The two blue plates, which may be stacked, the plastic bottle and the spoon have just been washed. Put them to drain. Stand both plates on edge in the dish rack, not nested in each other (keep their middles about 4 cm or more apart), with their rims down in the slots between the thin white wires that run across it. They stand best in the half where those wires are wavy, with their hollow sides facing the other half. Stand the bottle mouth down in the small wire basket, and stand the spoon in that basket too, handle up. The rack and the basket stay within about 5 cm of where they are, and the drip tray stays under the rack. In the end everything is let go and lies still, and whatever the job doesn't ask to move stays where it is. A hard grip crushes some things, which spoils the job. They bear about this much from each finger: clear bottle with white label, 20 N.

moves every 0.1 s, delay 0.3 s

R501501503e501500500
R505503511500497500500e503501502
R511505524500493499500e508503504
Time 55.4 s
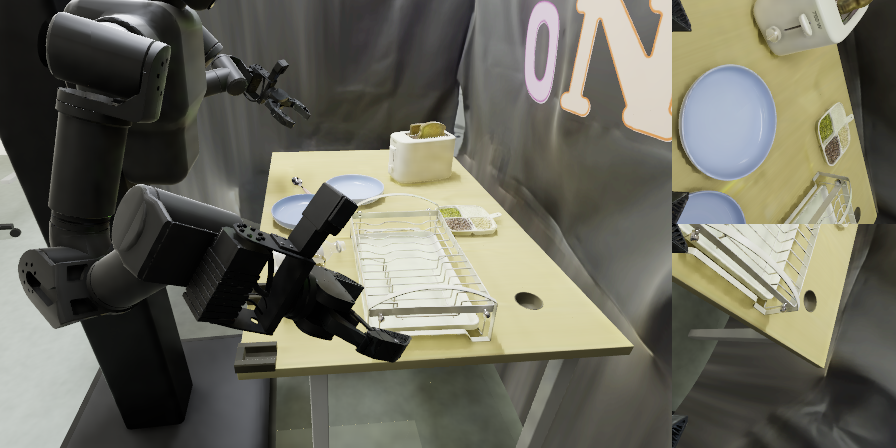C530 R515599351572559537546499411108e402590370 L470600590574557465458499409108e362562552

R516507537499489499500e512504506
R519509550499485498500e515505508
R521509562499482497500e518505510
R521510573498479497500e521506513
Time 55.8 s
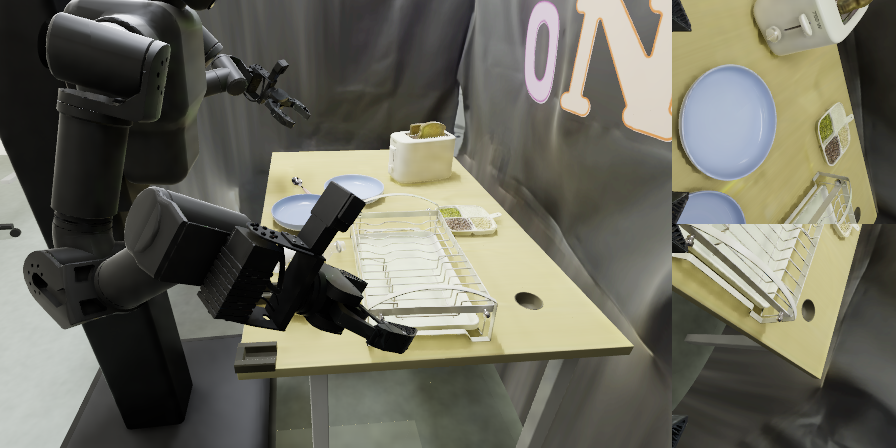C530 R518601359569559542553497415108e404590372 L470600590574557465458499409108e362562552

R520509585497476497500e525505514
R516507595496473496500e526505516
R509505603495470494500e527504517
R501504609494468493500e527503518
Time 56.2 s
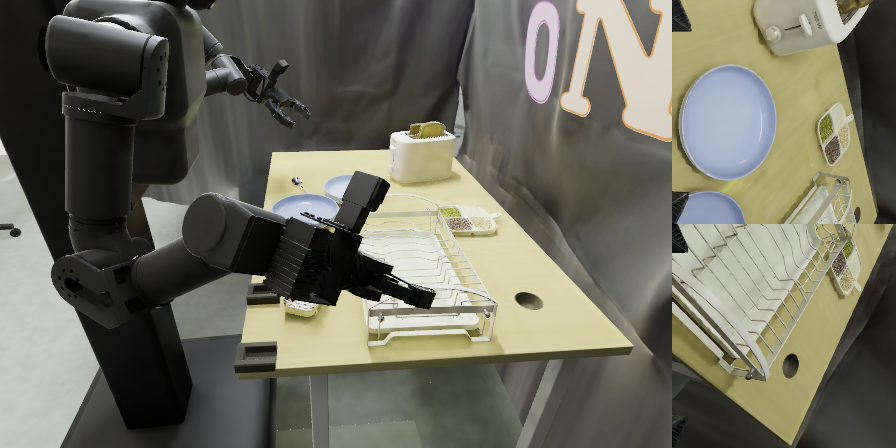C530 R527605386558558557574492434108e412592376 L470600590574557465458499409108e362562552

R492504612492466492500e528501519
R482503612490464490500e529500520
R471503609489463489500e528499521
R461505603488462488500e527497521
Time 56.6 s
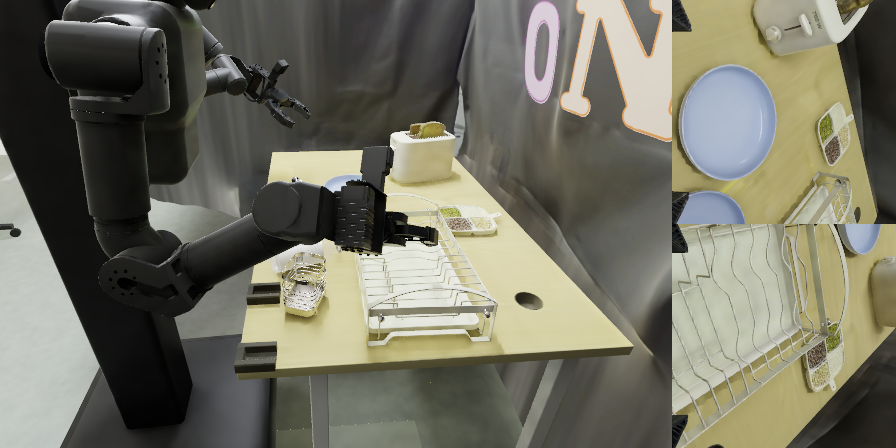C530 R528607428534561572594479473108e422593383 L470600590574557465458499409108e362562552

R453508595487462487500e526496521
R447511584486462486500e524495520
R443515572486463485500e523494519
R442519558485464484500e521493517
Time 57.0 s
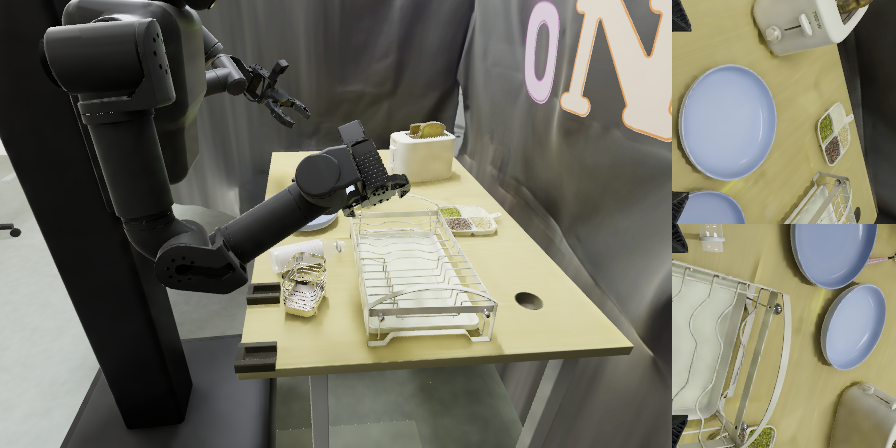C530 R515610469507570571589463528108e433593391 L470600590574557465458499409108e362562552

R443523544484465484500e520493516
R448525533484467485500e518492515
R455526522485470485500e516492514
R461525513486473486500e514493511
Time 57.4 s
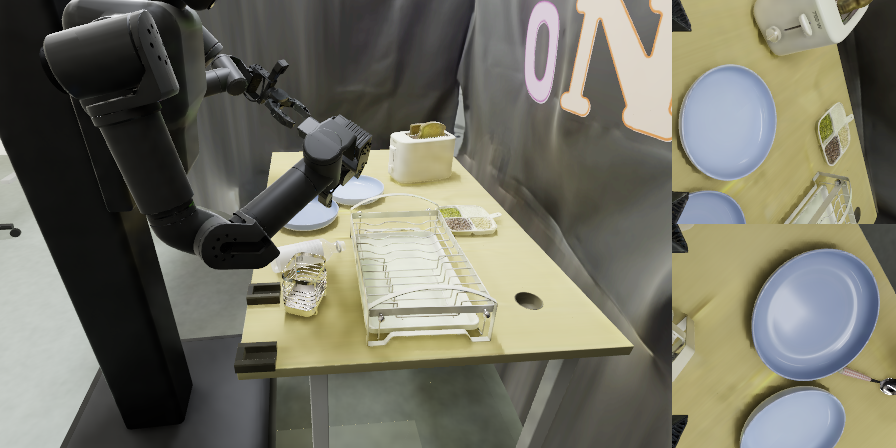C530 R492618493492585553553459574108e441590398 L470600590574557465458499409108e362562552

R468524506487476487500e512494509
R475521502489480489500e509495508
R482518499491484491500e507496506
R488513498493488493500e505497504
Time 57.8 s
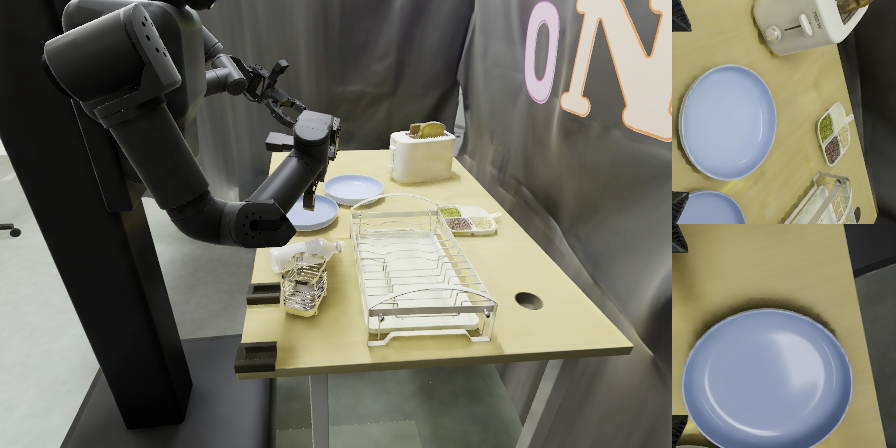C530 R476628500493595531512470594108e447588403 L470600590574557465458499409108e362562552

R493508498496493496500e503498502
R497503499499497498500e501499500
hold
hold
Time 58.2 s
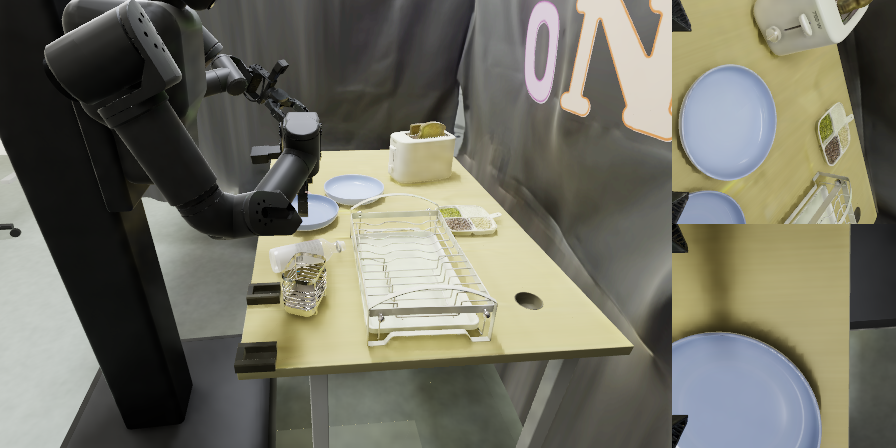C530 R471633499498598521493479597108e449586405 L470600590574557465458499409108e362562552

hold
hold
R501506500500500500460
R501512501500500500460
R502516500499500500460
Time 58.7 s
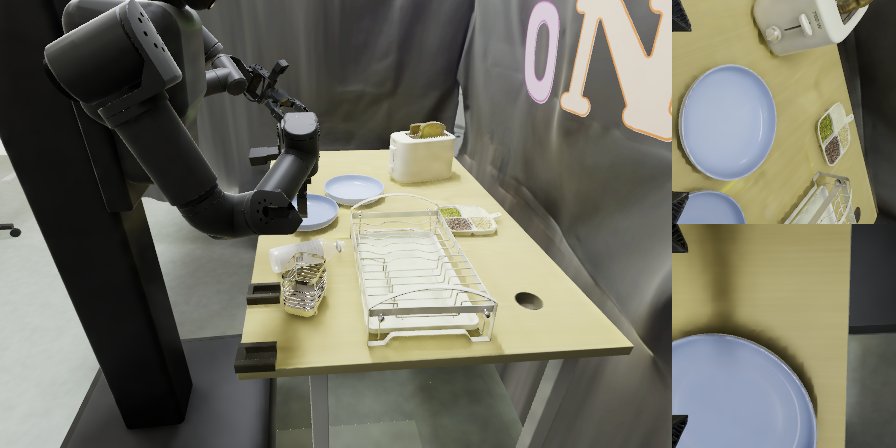C530 R471633499498598521492479597108e449586405 L470600590574557465458499409108e362562552

R501516500499500500460e517492493
R502515500499500500460e521489491
R505516497498500499470
R503516499499500500483
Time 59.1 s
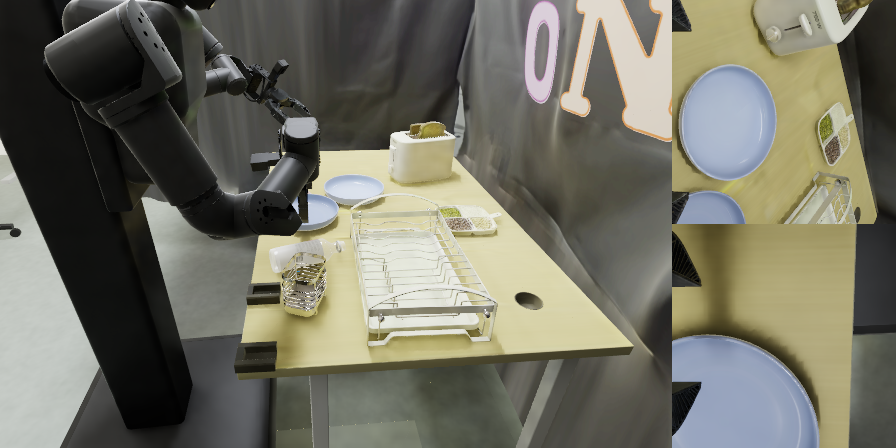C530 R470638501498598522493478597062e450586404 L470600590574557465458499409108e362562552

R502514500500500500494e510494497
R501513501e512493498
R503514500
R500511500
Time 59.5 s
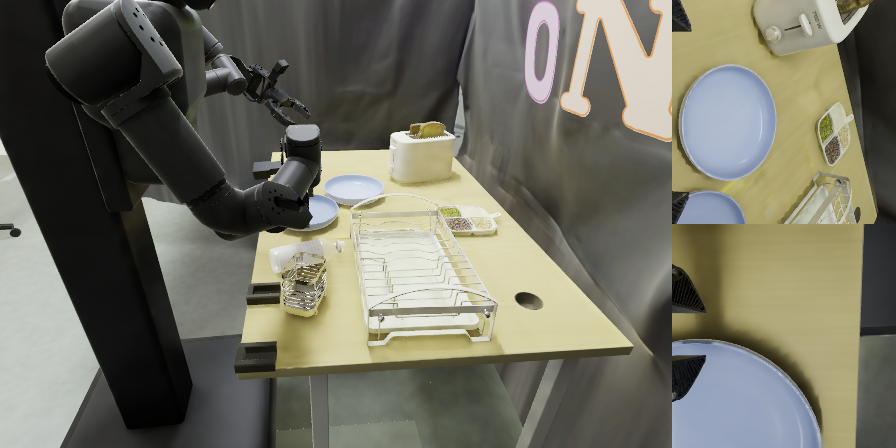C530 R471644501498598522493478597032e455583402 L470600590574557465458499409108e362562552

R500504500499500500469
R500500501500500500469e504497500
R500500501500500500478e504497500
hold
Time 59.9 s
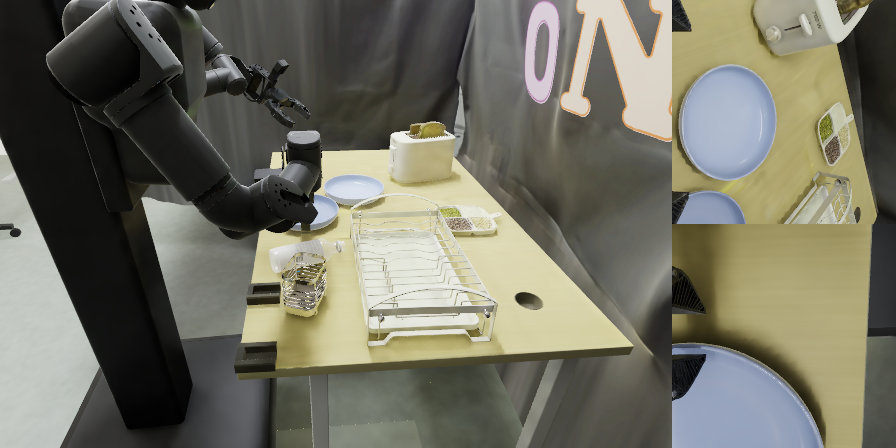C530 R472648500499598521492479598023e457582402 L470600590574557465458499409108e362562552

hold
hold
hold
R500494499
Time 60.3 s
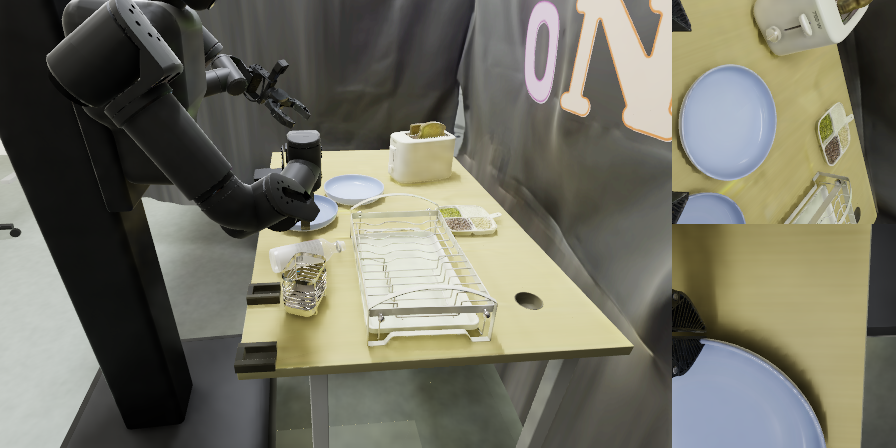C530 R472648501499598521492479597004e458581402 L470600590574557465458499409108e362562552

R500488499
R500486502
R501485503e511492498
R500484502e514490497
R502483501
R501484500
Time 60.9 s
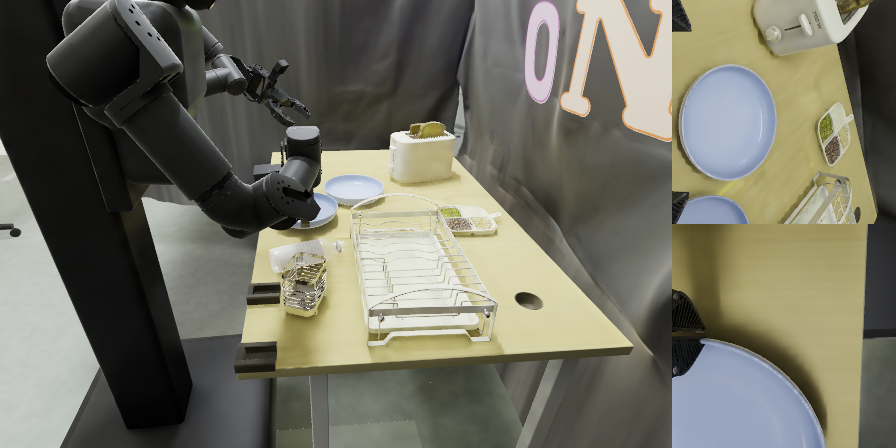C530 R471644500498598520493480598004e459580402 L470600590574557465458499409108e362562552

R500483501
R500483502e513489498
R500483502e515487498
R502483501
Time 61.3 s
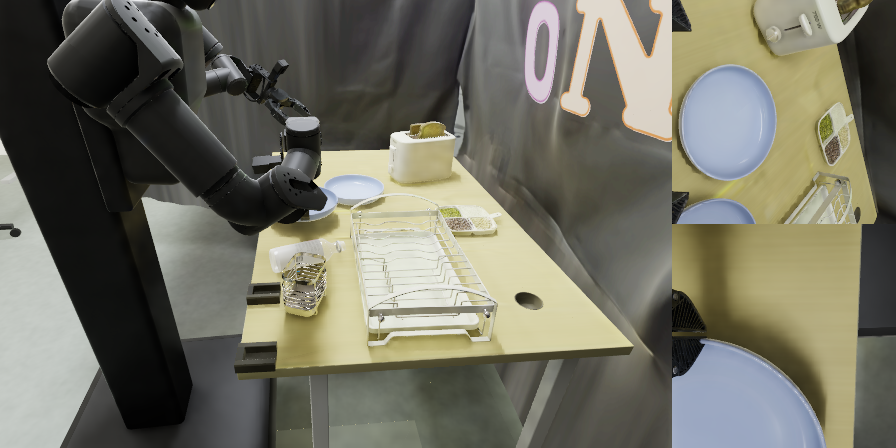C530 R472638500499598520492480598004e463577401 L470600590574557465458499409108e362562552

R501489501
R500494501
R500497501e506494499
R500498501e506495499
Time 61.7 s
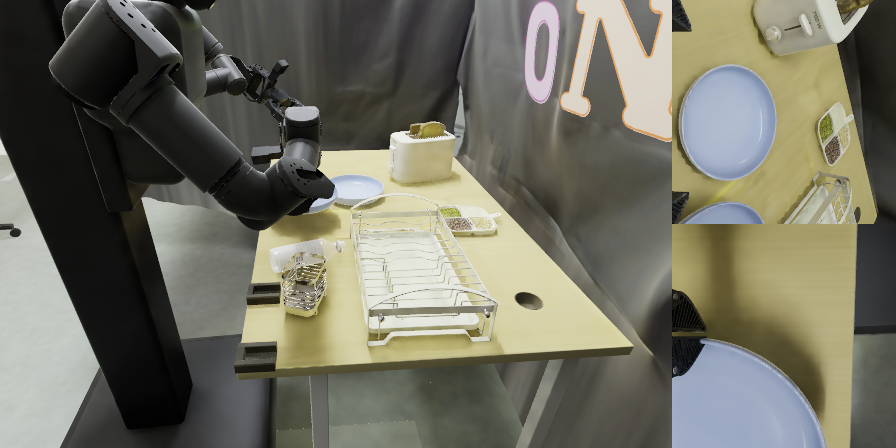C530 R472633500499598520492480598004e466575400 L470600590574557465458499409108e362562552

hold
hold
hold
hold
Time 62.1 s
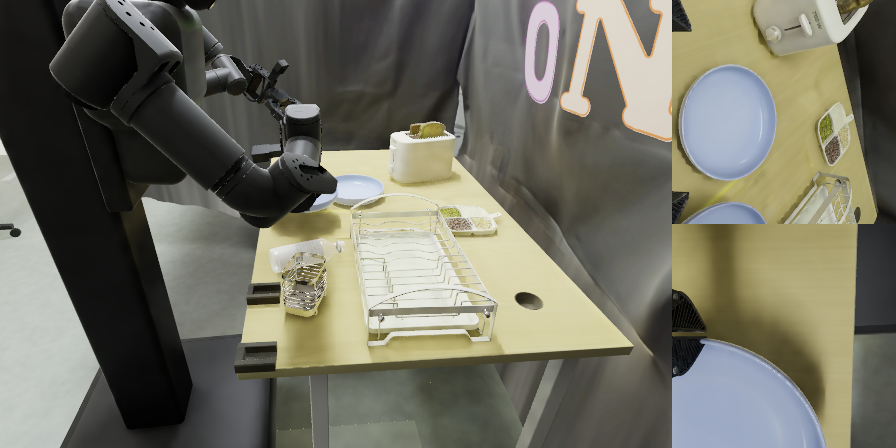C530 R472632500499598520492480598004e467574400 L470600590574557465458499409108e362562552

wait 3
R499497503501502502497e499501500
R496490511505505506497e498502500
R494478523511510511497e496504500
R494465532516514515497e494506499
R498454537519519520497e492507499
R506444538521523524497e490509499
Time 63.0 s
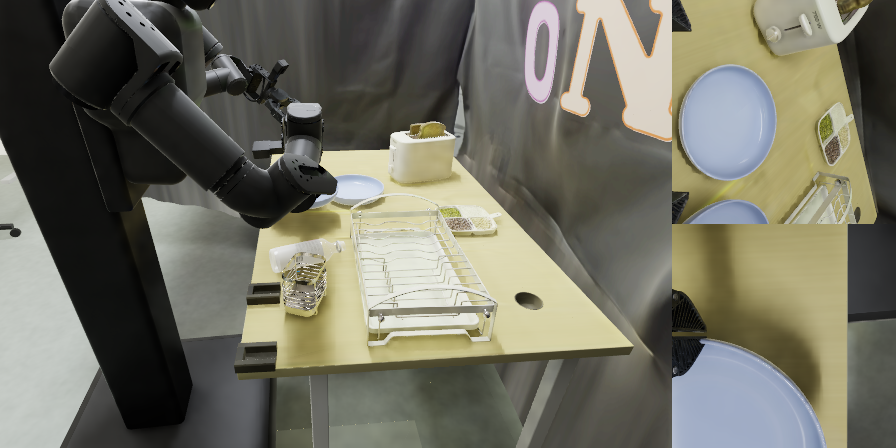C530 R471628505493596528501472596004e467574400 L470600590574557465458499409108e362562552

R516435535523526526497e489510498
R527431529524529528497e487511497
R539432518523531531497e486512496
R549439504521532532497e484512496
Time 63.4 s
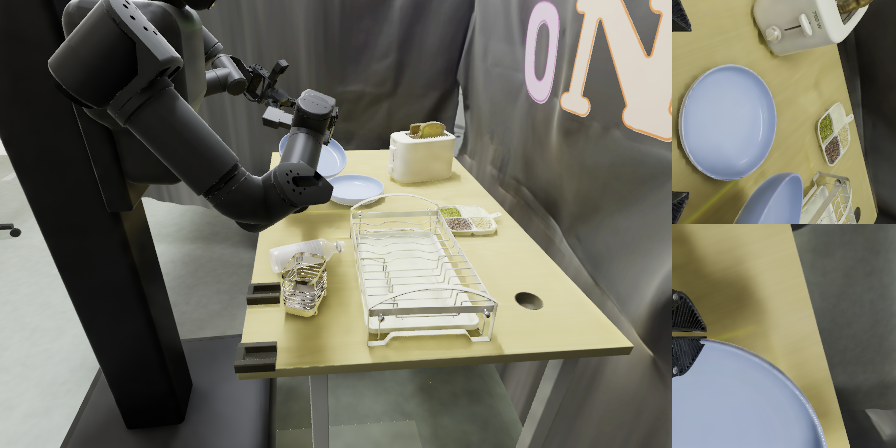C530 R473606520478577560542452577004e463577399 L470600590574557465458499409108e362562552

R555447492518532532497e483512495
R555460480515530533497e483512495
R553473470513528532497e482511494
R547487463509526530497e481511493
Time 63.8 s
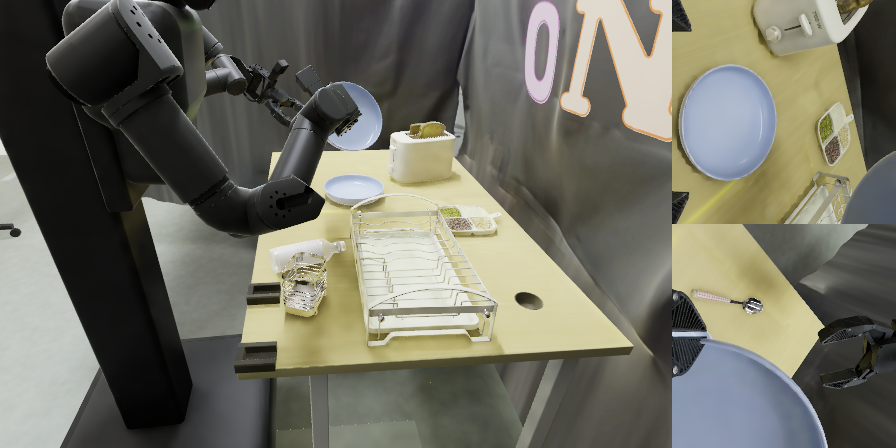C530 R491581523485545588588466533004e458582397 L470600590574557465458499409108e362562552

R537498459506523529497e482510494
R527505458504519526497e482510494
R518510459503516523497e483509494
R510513463501513520497e484508494
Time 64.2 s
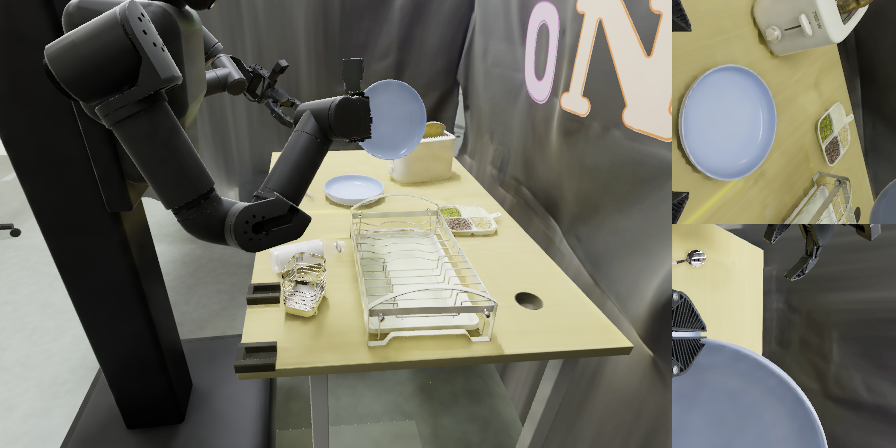C530 R509575510503530595600507494004e451586395 L470600590574557465458499409108e362562552

R503514467500510517497e486506495
R500512473500507513497e488505496
R498509480500505509497e491504498
R498505489500503505497e495502499
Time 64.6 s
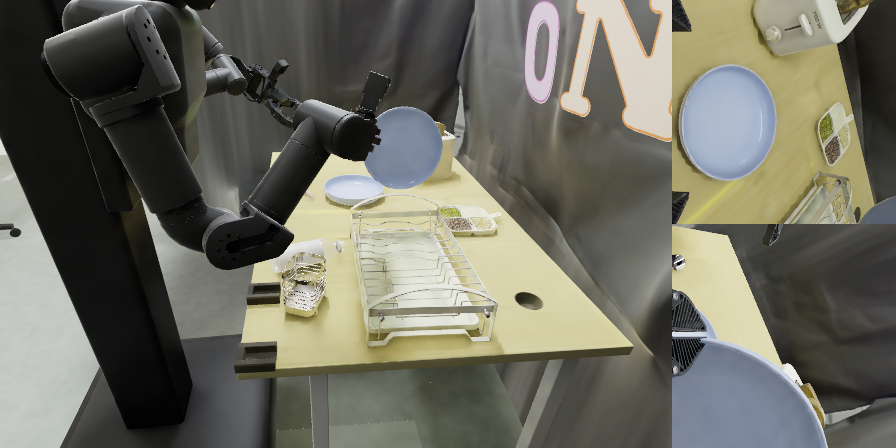C530 R514580495513531594591535476004e445589393 L470600590574557465458499409108e362562552

R499501496e498501500
hold
hold
hold
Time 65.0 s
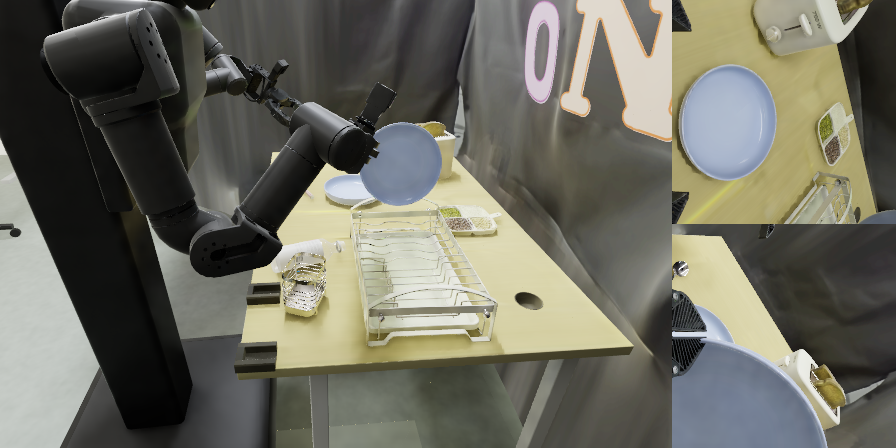C530 R513583489514532594586543472004e442590392 L470600590574557465458499409108e362562552

hold
R500504500
R500508499
R500511498501500501497
R499510498e499499481
R499510499e501497478
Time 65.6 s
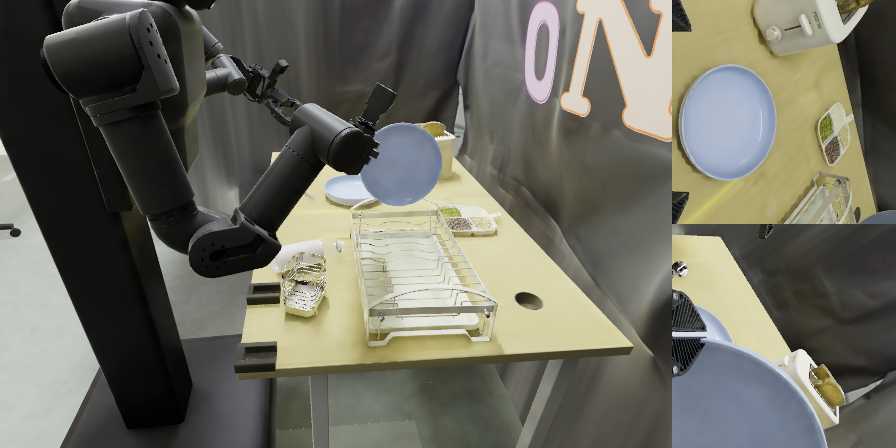C530 R513583489515532594586543472004e442590390 L470600590574557465458499409108e362562552

R501510497500500500497
R501508499
R499507499
R500507499501500500497e500498487
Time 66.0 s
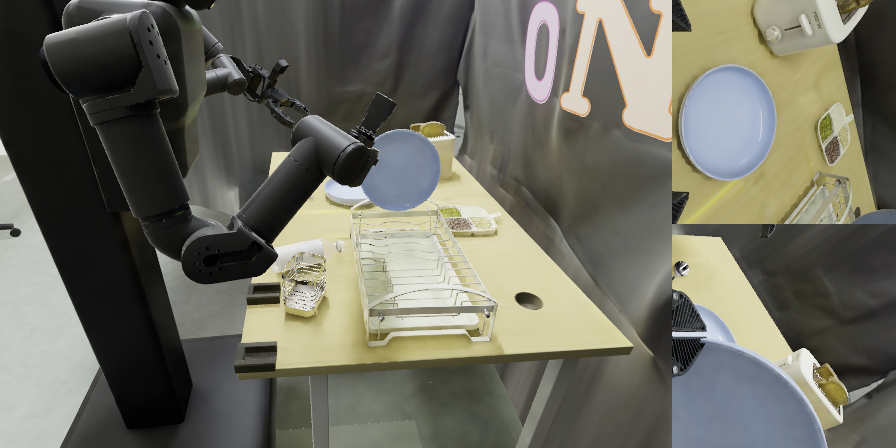C530 R513587489514530594586544473004e441590385 L470600590574557465458499409108e362562552

R500506499e501497485
R500509498
R500506499
R500505499
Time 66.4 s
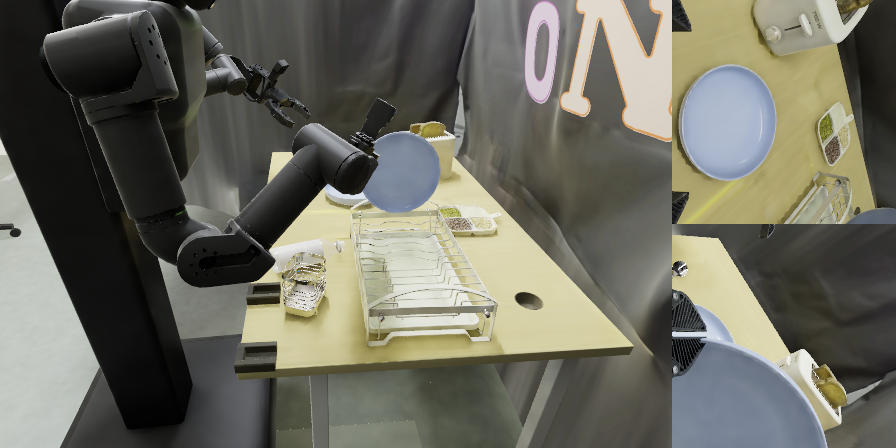C530 R513589488514529595586544474004e440589382 L470600590574557465458499409108e362562552

R500506499501500500497
R500506499e501497488
R499508499e502496487
R501507498
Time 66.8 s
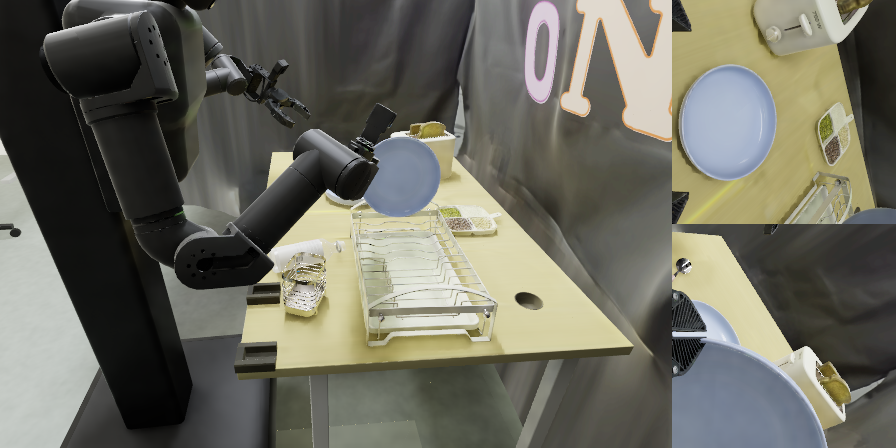C530 R513590488514528595586544474004e440589379 L470600590574557465458499409108e362562552

R500504499
R500502500
hold
hold
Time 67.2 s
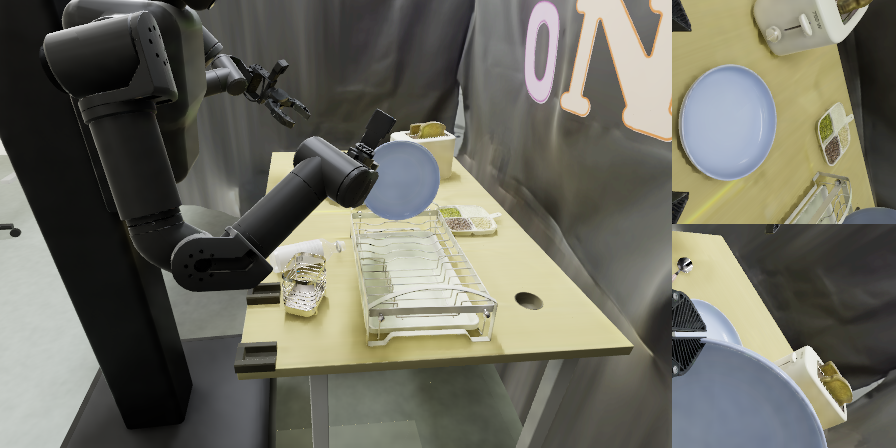C530 R513593488514528595586544474004e440588377 L470600590574557465458499409108e362562552

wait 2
R502507499501500501497
R503512498
R504515497
R503512498500501501497
R503511498
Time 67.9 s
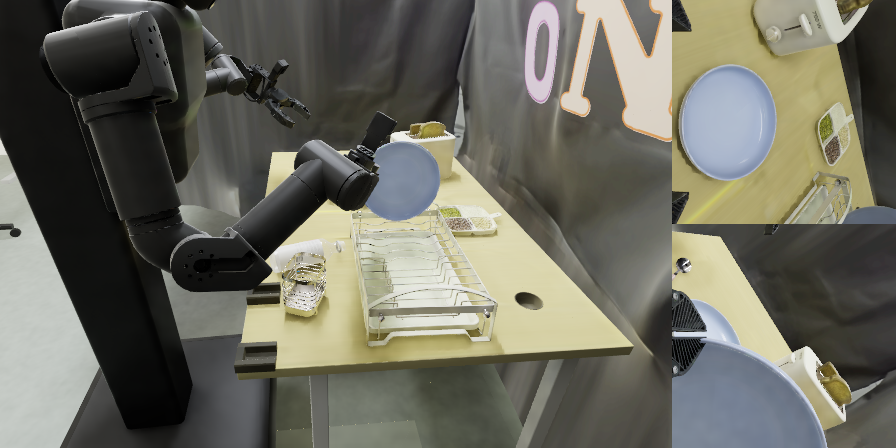C530 R514595487514527595586545474004e440588376 L470600590574557465458499409108e362562552

R501508499
R500507500
R500507500e501497493
R500509500e502497492
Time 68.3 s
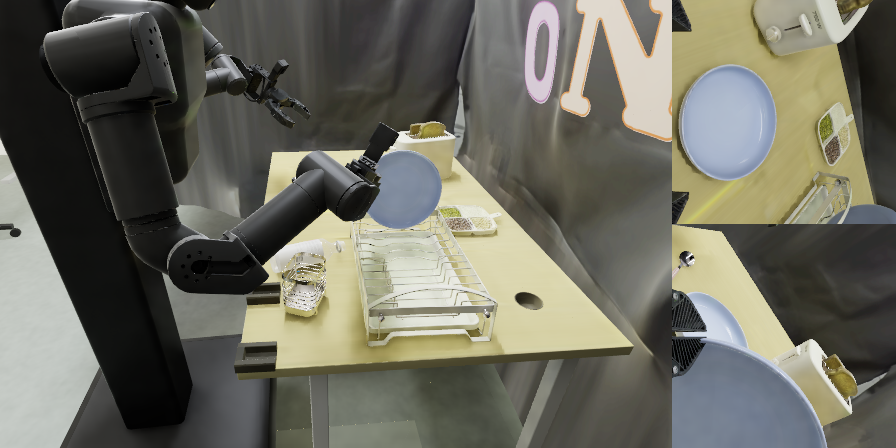C530 R515599487515527595585546474004e439588375 L470600590574557465458499409108e362562552

R500508499
R500504500
R500504498
R500505497
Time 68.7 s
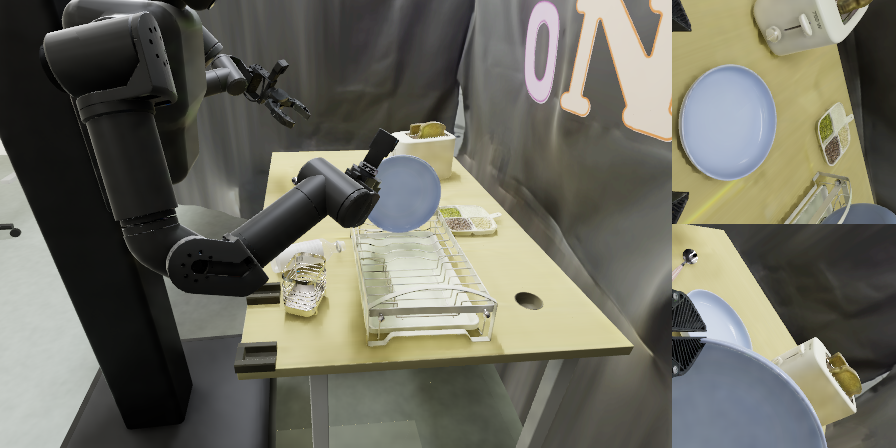C530 R515602487515527595585546474004e439588374 L470600590574557465458499409108e362562552

R500506496
R499506496
R499506496499500501497
R500507496497500501497
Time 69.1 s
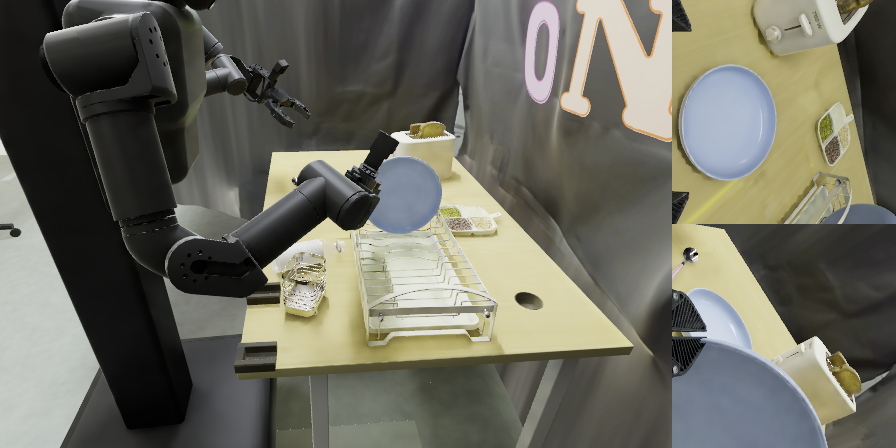C530 R515602486515527595585545474005e439588373 L470600590574557465458499409108e362562552

R500507496496500500497
R500507497496501500497
R500504498497500500497
R499504498496500500497
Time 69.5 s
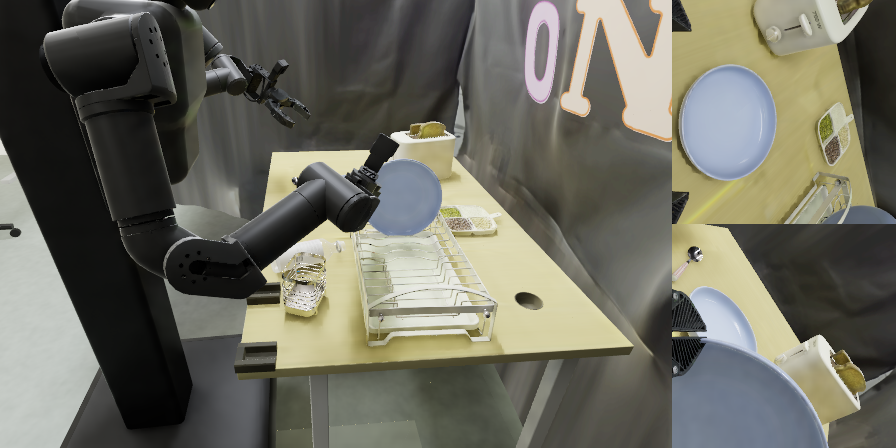C530 R515605484515529594585545473005e439587372 L470600590574557465458499409108e362562552

R500505498495500500497
R500504499496500499497
R500502499497500499497
hold
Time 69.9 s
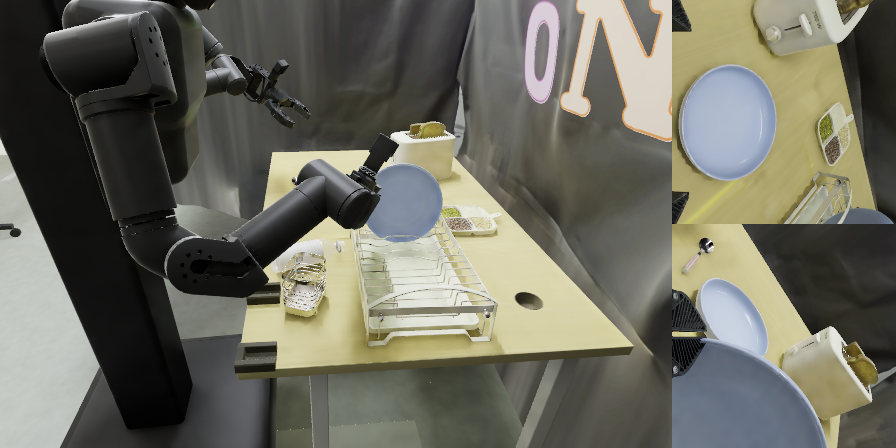C530 R515607483515535593585544470005e440587372 L470600590574557465458499409108e362562552

hold
hold
hold
R501500500500500500529
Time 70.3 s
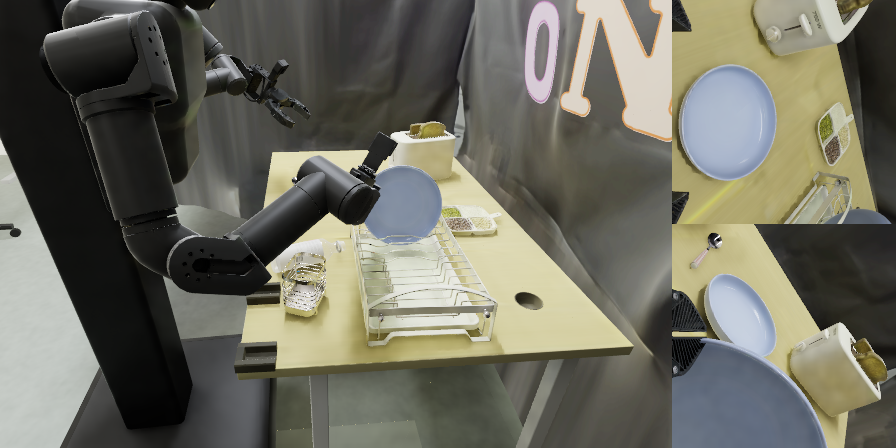C530 R514608483515537592585543469005e440587372 L470600590574557465458499409108e362562552

R501500500500500500529
R500500500500500500524
R500501500500500500509
hold
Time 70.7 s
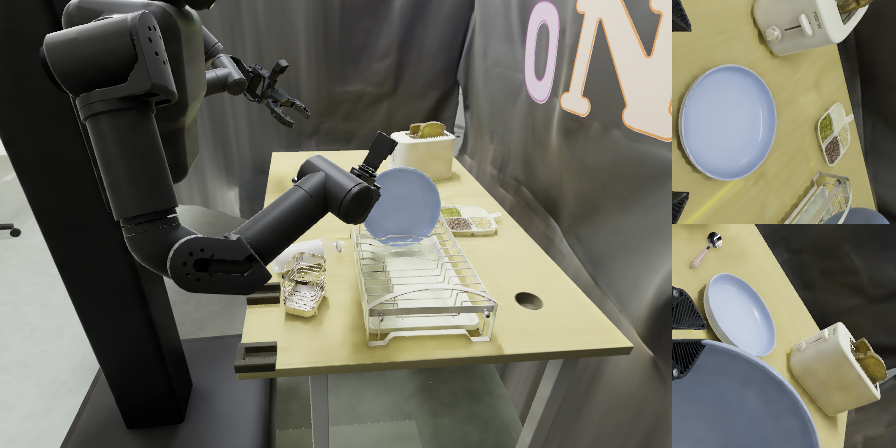C530 R515607483515537592585542469024e440587372 L470600590574557465458499409108e362562552

hold
hold
hold
R499498494
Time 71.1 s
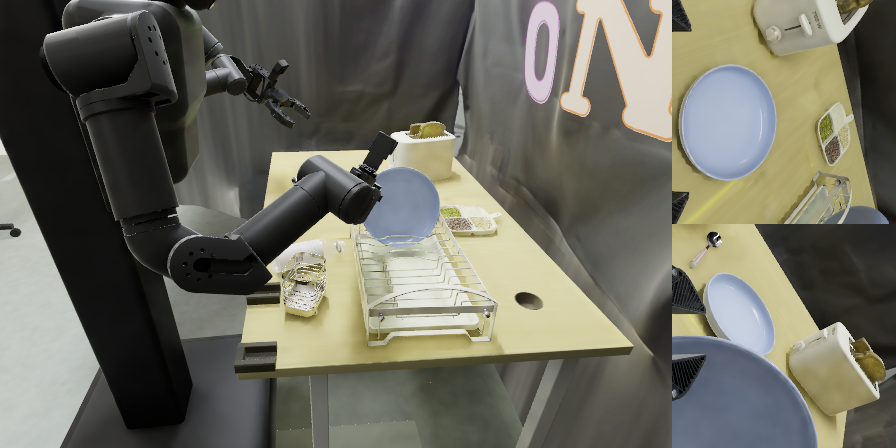C530 R515607483516537592585542469032e440586371 L470600590574557465458499409108e362562552

R498496489
R498494486
R495492488
R493491490
R492490491
R493490491
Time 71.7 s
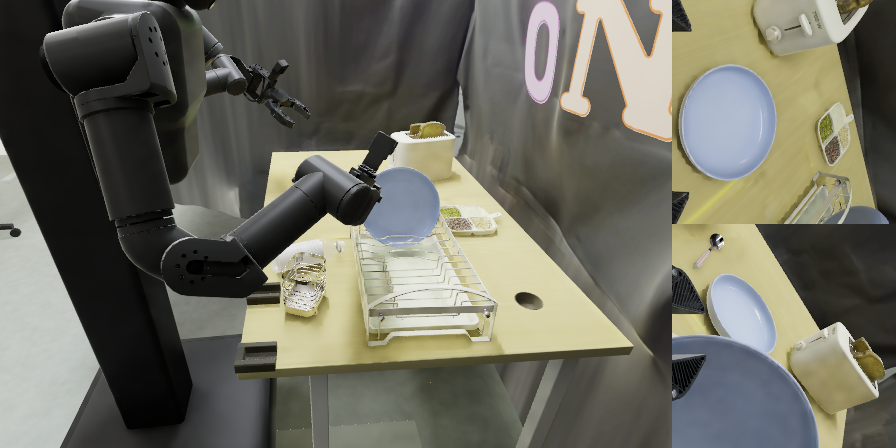C530 R514605479515537592585542469032e439586369 L470600590574557465458499409108e362562552

R493490491
R493490491
R492490491
R493491492
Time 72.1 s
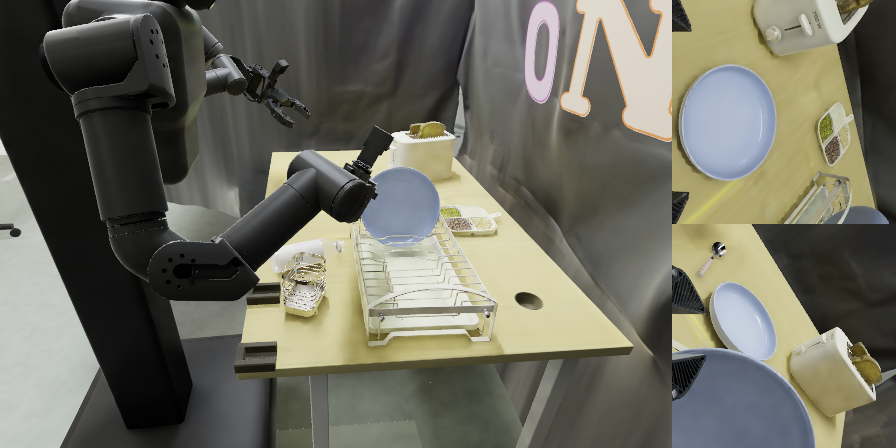C530 R511601476515537592585542469032e437585366 L470600590574557465458499409108e362562552

R492491494
R490491496
R489490498
R489490498
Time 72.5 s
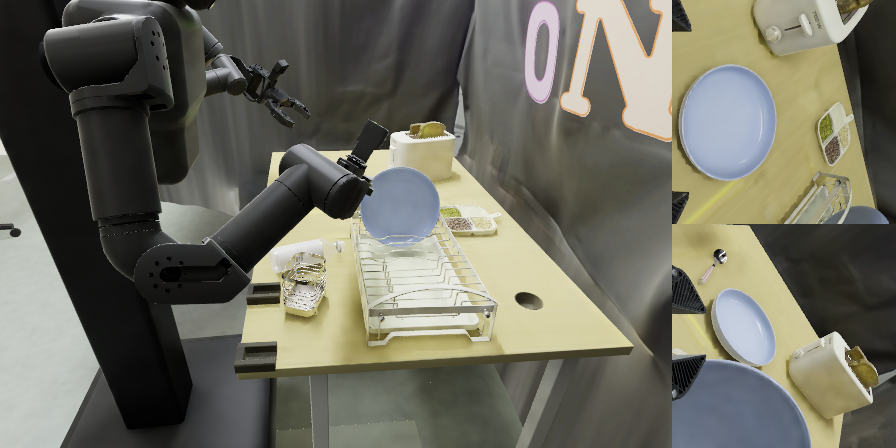C530 R508598473515537592585542469032e435585363 L470600590574557465458499409108e362562552

R489489498
R489489498
R489489498
R489490498
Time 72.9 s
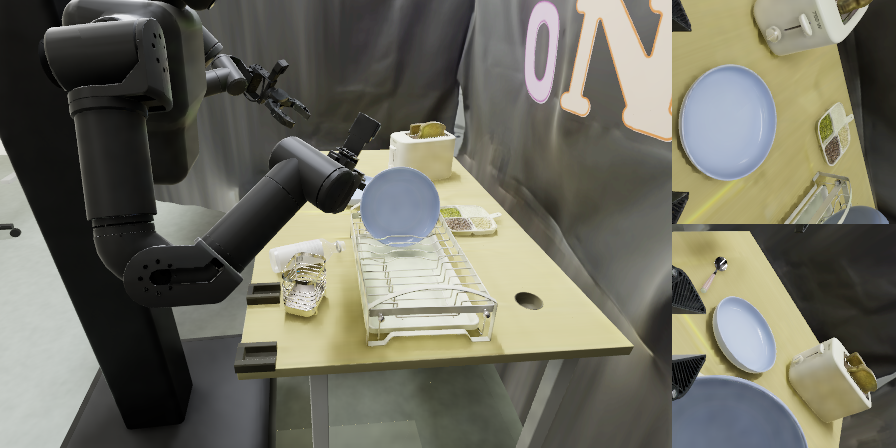C530 R503594472515537592585542469032e433585362 L470600590574557465458499409108e362562552

R494494499
R498498500
hold
hold
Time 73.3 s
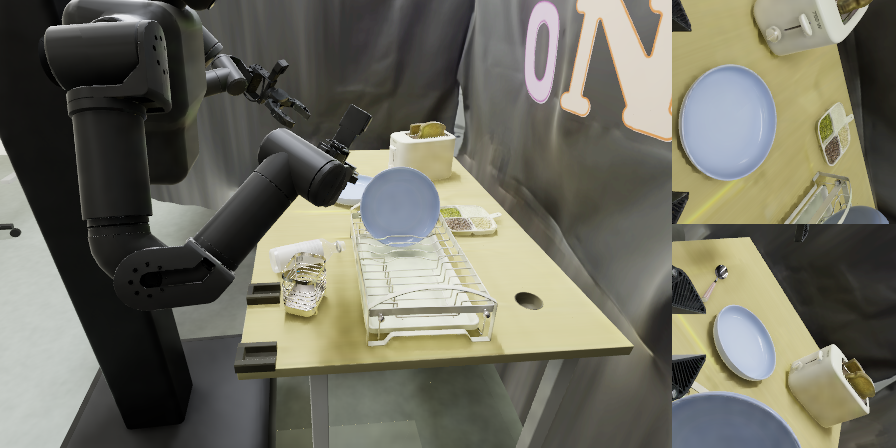C530 R499591471515537592585542469032e431585362 L470600590574557465458499409108e362562552

L503502501503502501500e502498503
L511507503510506503500e506493513
L522514503519513505500e513486524
L530522501527521507500e521478534
L534528496532528508500e529472539
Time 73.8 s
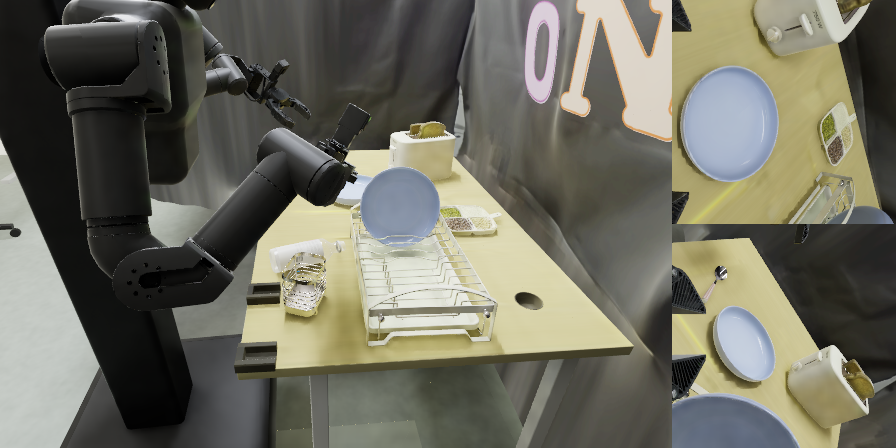C530 R499591471515537592585542469032e431585362 L472601591572561467455505411108e364560555

L533533489535535509500e535467541
L527537481534540510500e541465538
L517542477532544511500e545464534
L504544476528545512500e547465527
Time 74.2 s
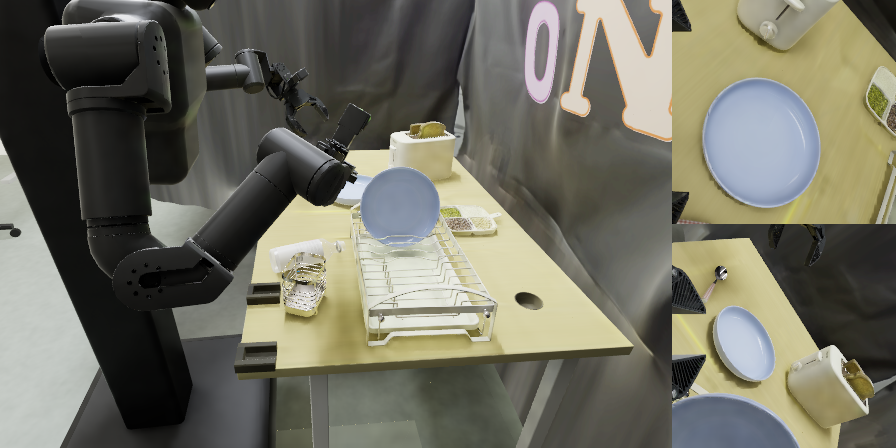C530 R499591471516537592585542469032e431586362 L486610591555580476425534443108e374550568

L491542479523543513500e544468520
L482537484518537513500e539473514
L480529491513528511500e530479509
L484518496507517507500e519487504
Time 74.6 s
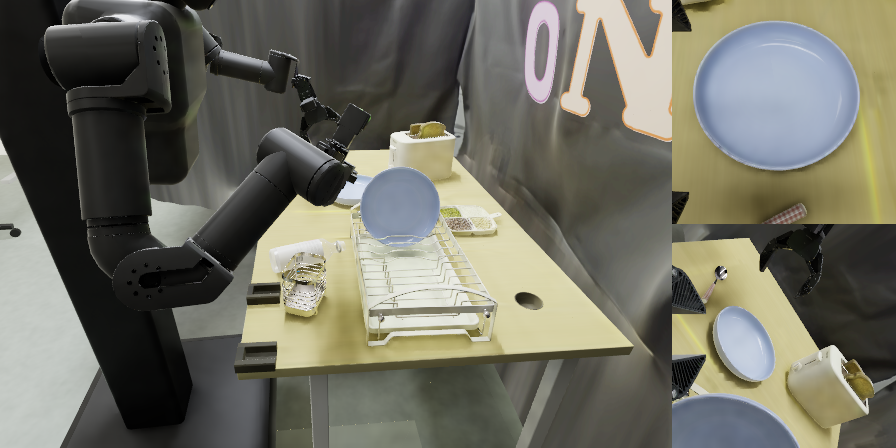C530 R499591471515537592585542469032e431586362 L490626582530594486406532514108e391537579

L492508499502507504500e508495502
L497503501
hold
hold
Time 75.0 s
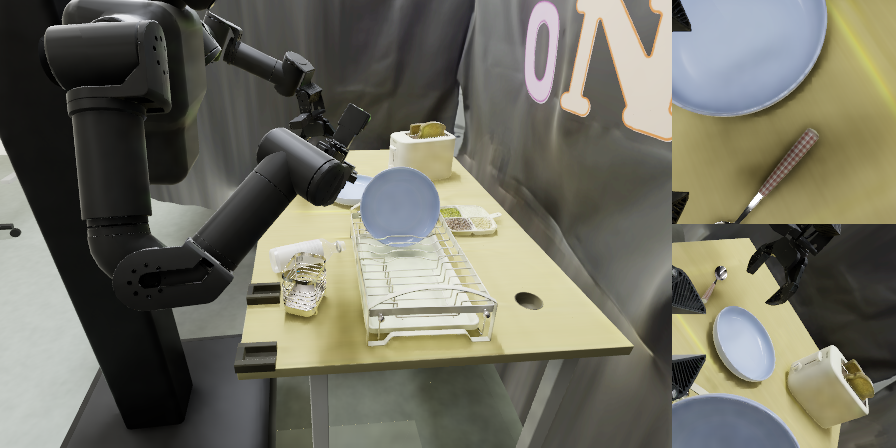C530 R499591471515537592585542469032e431586362 L484634579517598491412519543108e400531582

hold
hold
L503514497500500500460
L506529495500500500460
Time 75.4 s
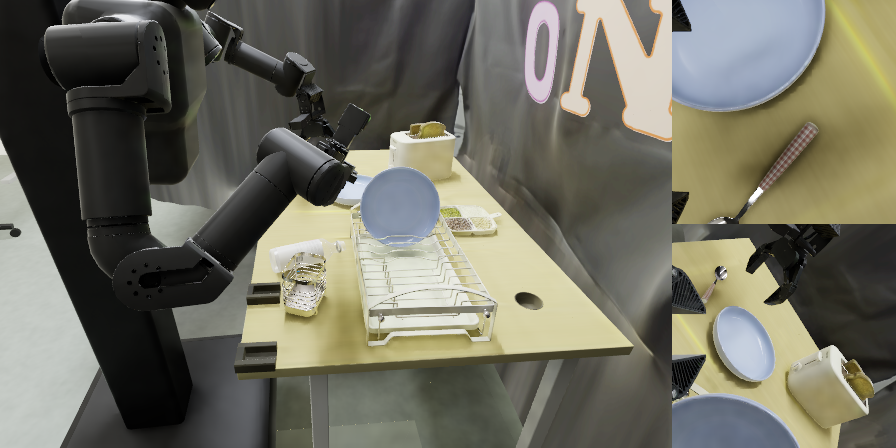C530 R499591471515537592585542469032e431586362 L484634580516598491412519543108e402530582

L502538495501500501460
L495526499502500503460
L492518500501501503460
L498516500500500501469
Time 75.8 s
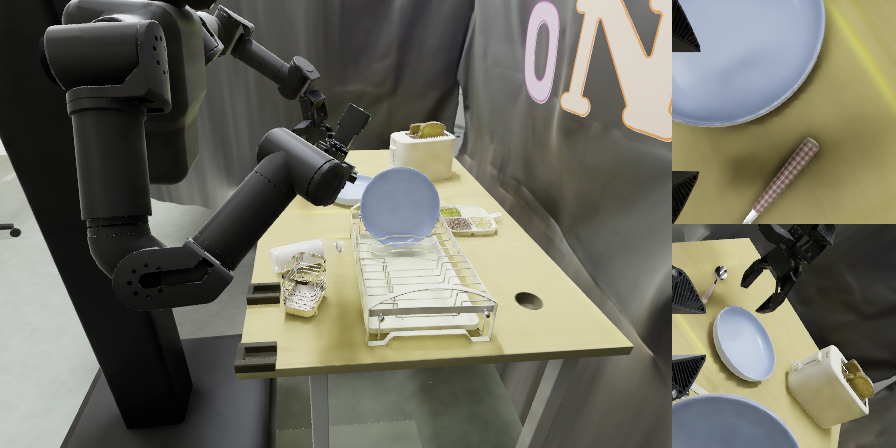C530 R499591471515537592585542469032e431586362 L489642578520598491412522542072e410525582

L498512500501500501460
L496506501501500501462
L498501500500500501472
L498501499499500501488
